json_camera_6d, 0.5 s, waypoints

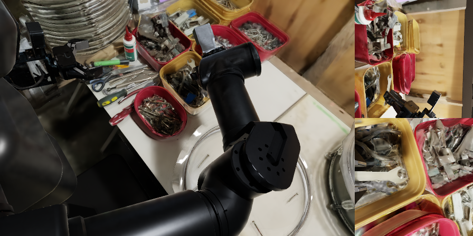R 76 -149 793, -20 -8 98, 93 -33 16, 28. L -234 -190 685, 84 -34 42, 50 78 -38, 107. Camera 761, 0 -43 -90
{"right": {"position": [0.076, -0.149, 0.793], "rotation": [-0.314, -0.939, -0.139, 0.929, -0.334, 0.161], "gripper": 0.028}, "left": {"position": [-0.234, -0.190, 0.685], "rotation": [0.201, -0.531, -0.823, 0.503, 0.777, -0.379], "gripper": 0.107}}

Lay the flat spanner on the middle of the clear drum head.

{"right": {"position": [0.074, -0.165, 0.766], "rotation": [-0.313, -0.939, -0.143, 0.930, -0.334, 0.156], "gripper": 0.000}, "left": {"position": [-0.234, -0.190, 0.685], "rotation": [0.201, -0.531, -0.823, 0.503, 0.777, -0.379], "gripper": 0.106}}
